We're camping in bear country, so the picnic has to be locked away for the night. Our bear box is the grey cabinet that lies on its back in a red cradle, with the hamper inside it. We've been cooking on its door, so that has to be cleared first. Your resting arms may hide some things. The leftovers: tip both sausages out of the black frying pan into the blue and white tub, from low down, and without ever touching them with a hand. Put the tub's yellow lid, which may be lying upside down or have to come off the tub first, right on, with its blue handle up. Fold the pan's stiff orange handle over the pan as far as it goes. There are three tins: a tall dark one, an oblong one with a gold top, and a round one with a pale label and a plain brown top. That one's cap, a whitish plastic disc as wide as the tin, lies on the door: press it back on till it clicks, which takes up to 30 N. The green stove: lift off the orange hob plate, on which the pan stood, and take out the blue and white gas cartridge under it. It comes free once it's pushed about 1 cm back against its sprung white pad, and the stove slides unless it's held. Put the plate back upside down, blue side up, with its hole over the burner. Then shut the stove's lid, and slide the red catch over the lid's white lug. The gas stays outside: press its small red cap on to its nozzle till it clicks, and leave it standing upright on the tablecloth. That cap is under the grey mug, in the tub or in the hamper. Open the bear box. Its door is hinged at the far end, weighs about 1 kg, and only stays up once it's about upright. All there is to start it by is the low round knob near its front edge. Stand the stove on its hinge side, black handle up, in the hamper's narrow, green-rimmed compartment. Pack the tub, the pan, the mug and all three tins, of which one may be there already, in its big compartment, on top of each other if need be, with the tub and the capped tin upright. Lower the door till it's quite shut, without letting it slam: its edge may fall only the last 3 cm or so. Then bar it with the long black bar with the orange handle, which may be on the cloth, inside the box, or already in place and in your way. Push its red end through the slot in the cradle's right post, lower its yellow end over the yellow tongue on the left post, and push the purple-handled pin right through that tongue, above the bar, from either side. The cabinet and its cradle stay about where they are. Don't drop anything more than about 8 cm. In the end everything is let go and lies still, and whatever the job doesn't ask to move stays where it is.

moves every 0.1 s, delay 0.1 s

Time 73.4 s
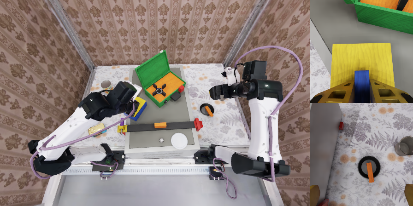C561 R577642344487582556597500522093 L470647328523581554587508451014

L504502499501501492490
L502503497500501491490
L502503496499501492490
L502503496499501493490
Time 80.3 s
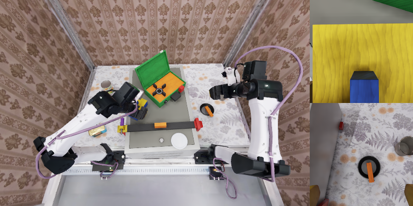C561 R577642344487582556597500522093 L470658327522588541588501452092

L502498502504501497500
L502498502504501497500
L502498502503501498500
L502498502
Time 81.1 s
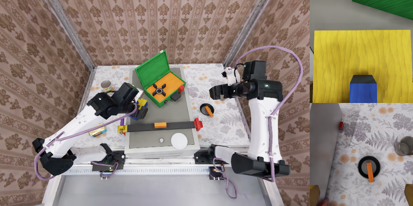C561 R577642344487582556597500522093 L471658328524586544588499452092

hold
hold
L500500499500501500463
L500500500500500500463
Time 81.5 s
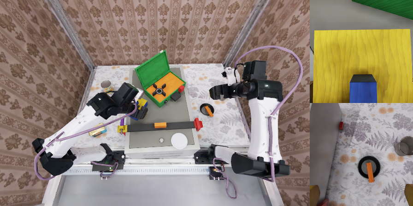C561 R577642344487582556597500522093 L471657328525586544588500452083

L500500500500500500480
L500500500500500500481
L500500500500500500481
L500500500500500500481
L499492500499503502490
L499484500497506503490
L488470509498512505490
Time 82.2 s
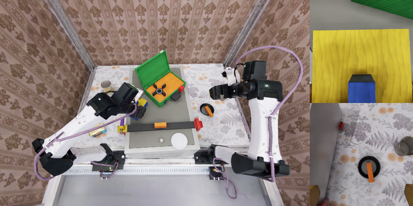C561 R577642344487582556597500522093 L471657328525587543587500451074

L479460518500517505490
L469467519501517506490
L466478514500519506490
L470489508498519506490
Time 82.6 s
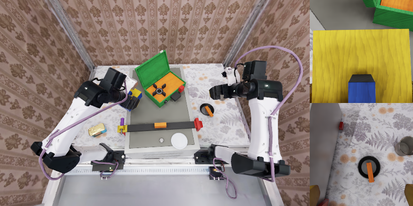C561 R577642344487582556597500522093 L462645335526586545583504444074

L470495507497517504490
L470499506498516502490
L469500505498514501490
L470504505499513500490
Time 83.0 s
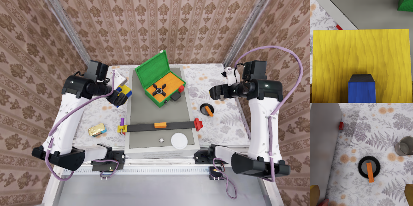C561 R577642344487582556597500522093 L448644339526587542577507437074

L471507506500512500490
L473510507500512499490
L478523506499512498490
L483533506498512497490
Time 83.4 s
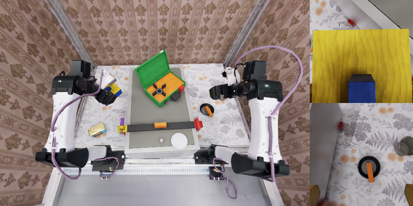C561 R577642344487582556597500522093 L435645342526587543574510434074

L488536508499511497490
L494534511502511497490
L499534513504511496490
L502535512505510496490
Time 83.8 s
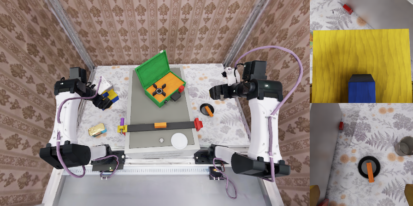C561 R577642344487582556597500522093 L429659342529589536570506429074

L502535512505509496490
L502533512506509496490
L501531512506508496490
L501533512506508495490
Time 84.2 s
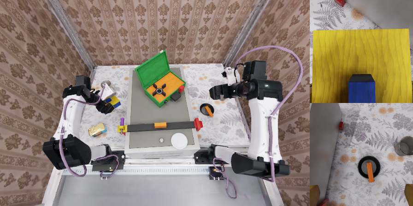C561 R577642344487582556597500522093 L428673342532589532565505424074

L501535513505508495490
L502537512504508495490
L502539513503508495490
L502541512503508495490
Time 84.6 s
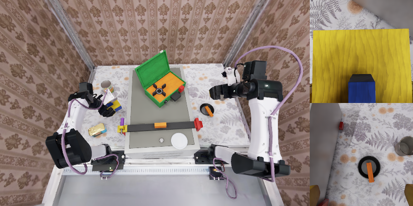C561 R577642344487582556597500522093 L426686343535588532560505420074

L501540512502507495490
L502526510502505495490
L503521509502504495490
L504519508502503494490
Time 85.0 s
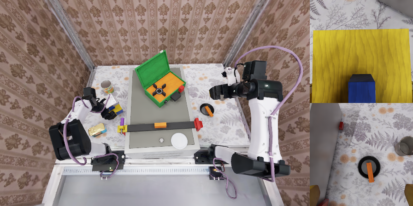C561 R577642344487582556597500522093 L425698345536588530556505418074

L505523505500503494490
L505523503498503494490
L506516503498502494490
L506512503499502494490
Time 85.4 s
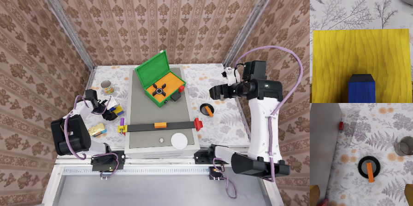C561 R577642344487582556597500522093 L425705346537588530555505417074

L506511501499501494490
L507512499498501494490
L507513499497501494490
L507511499497501494490
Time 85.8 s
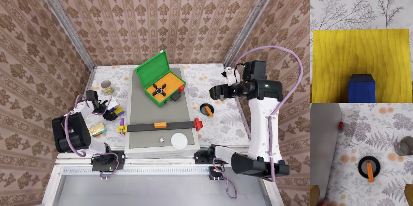C561 R577642344487582556597500522093 L424707347537588531554506416074

L507510499497501494490
L507510498497501494490
L507509497497501494490
L507507497497501494490
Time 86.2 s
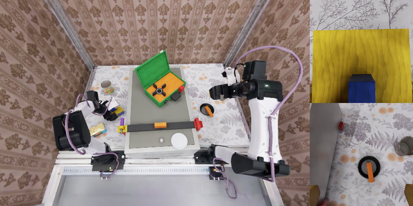C561 R577642344487582556597500522093 L424709347537588530554506416074

L508505497497501494490
L507505497497501494490
L507505497497501494490
L507505497497501494490
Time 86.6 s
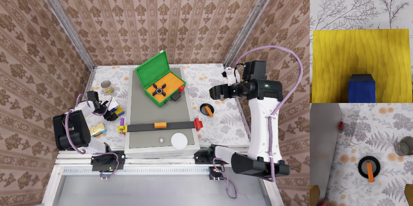C561 R577642344487582556597500522093 L424710347538588530554505416074

L506503497497501495490
L504501498498500496490
L503500498
L502500498
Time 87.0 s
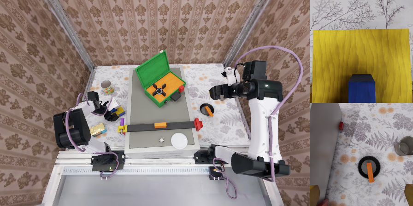C561 R577642344487582556597500522093 L426711347542586529554502416074

L502500498
hold
hold
L501500499499500500517
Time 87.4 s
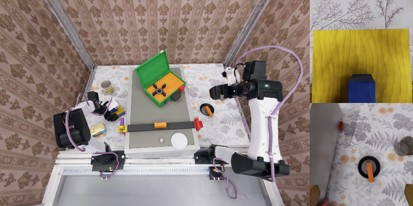C561 R577642344487582556597500522093 L426711347542586529554502416074

L500500499499500500516
L500500499499500500513
hold
hold
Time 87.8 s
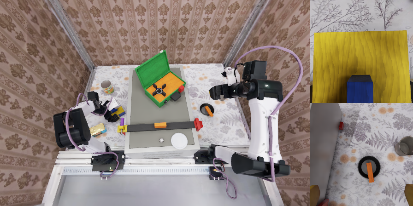C561 R577642344487582556597500522093 L426711347543585529554501416089

hold
L495492497497500500500
L491483494495500500500
L488468489495496498500
L488458482494492497500
L501448474493487495495
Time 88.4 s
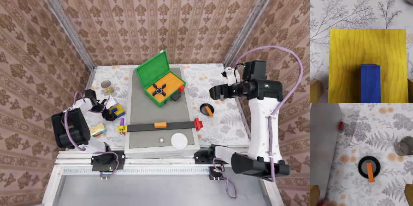C561 R577642344487582556597500522093 L423706346543586527556497418089

L513440472493484493495
L521438471492480492492
L524440470490478490494
L526442470488477489492
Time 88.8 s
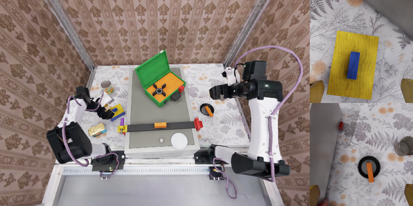C561 R577642344487582556597500522093 L424688341542585530568492427081

L526443470488476489495
L526443470488475489493
L525444469488475489495
L524444469488474489492
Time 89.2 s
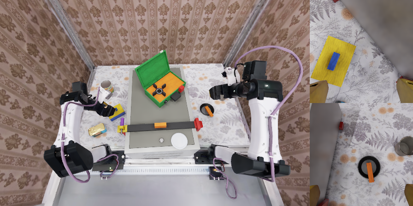C561 R577642344487582556597500522093 L432670334544584533580480444072

L522445469488474490495
L521451467488474490491
L519456466489474491493
L516472462487475491486
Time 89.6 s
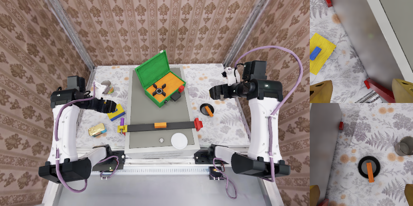C561 R577642344487582556597500522093 L440652327546582535587466464062

L514483461487475492490
L506493471489480495495
L504498475491483497488
L501501480493485498488
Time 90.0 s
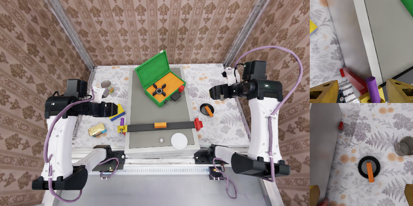C561 R577642344487582556597500522093 L446646316548582532588454484048

L502502480495488498494
L501504481496489499500
L499506486497491500500
L499507490497492501492
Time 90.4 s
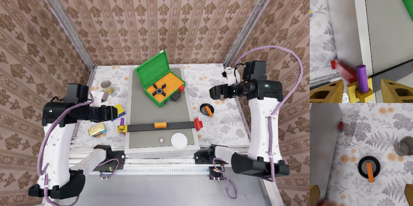C561 R577642344487582556597500522093 L449645310549581531586450495039

L497507492498493501492
L498507492499495501500
L497507492500495501500
L498506491500496502500
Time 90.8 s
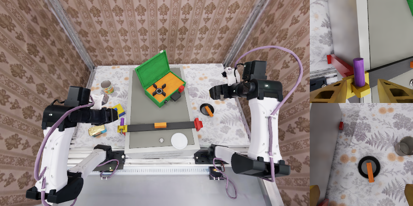C561 R577642344487582556597500522093 L450646308550582529585448500032

L498506492500496502500
L497505495501497502500
L495505499502496503500
L495505501502497503500
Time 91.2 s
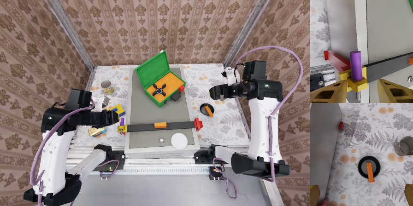C561 R577642344487582556597500522093 L451646305551581528585447502032

L495505501502497503500
L495505501503497503500
L494505501503498503500
L495502502503498503500
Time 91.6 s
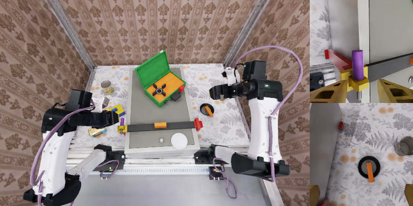C561 R577642344487582556597500522093 L451647304550582528585447504032

L497500504503499502500
L499500505
L500499504
L501498504
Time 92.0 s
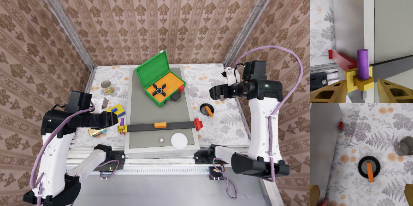C561 R577642344487582556597500522093 L449648304547583529586450504032

L501498503
L501498503
L501499502
hold
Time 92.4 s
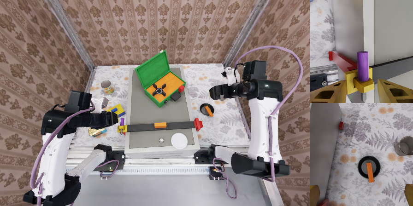C561 R577642344487582556597500522093 L449648305547583530586450504032

hold
hold
hold
L503504501
L505508502499499499500
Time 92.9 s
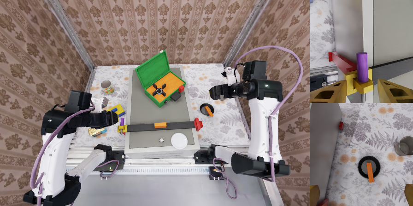C561 R577642344487582556597500522093 L450648305547583531586449503032

L508513504
L507513505499498500500
L505510506
L504508508500497501500
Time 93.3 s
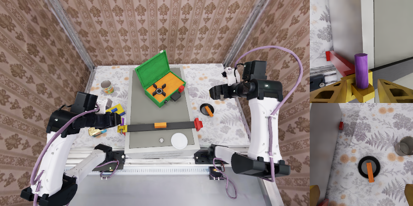C561 R577642344487582556597500522093 L452652305548583528586449503032

L503507507
L503507506
L502506506500498500500
L502506505
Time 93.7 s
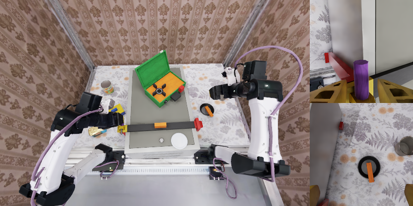C561 R577642344487582556597500522093 L454655307548584527586449503032

L502506505
L502505504500499501500
L501503503
L500501503
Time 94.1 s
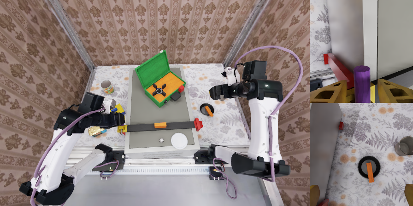C561 R577642344487582556597500522093 L455656307548584527586449504032

L499501502
L498501502
L498502501
L498501501
L499501501
